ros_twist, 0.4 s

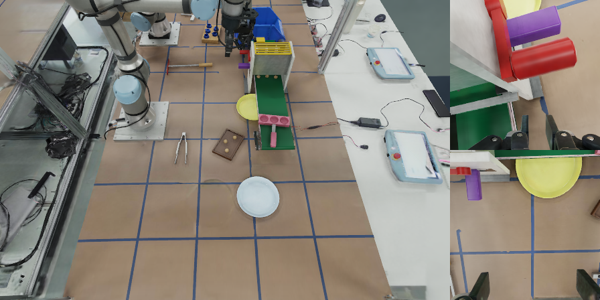R 443 -235 331, -11 3 -99, -2 -100 -3, 88. L 554 -20 132, 9 -41 -91, -96 21 -19, 21. Camera 427 -1124 998, 0 50 -87, 100 -1 -1

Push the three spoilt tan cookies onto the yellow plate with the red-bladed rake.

right_twist: {linear: {x: 0.000, y: 0.000, z: 0.000}, angular: {x: 0.00, y: 0.00, z: 0.00}}
right_gripper: {position: 0.088}
left_twist: {linear: {x: 0.149, y: 0.072, z: 0.069}, angular: {x: -0.55, y: 0.31, z: 0.26}}
left_gripper: {position: 0.022}
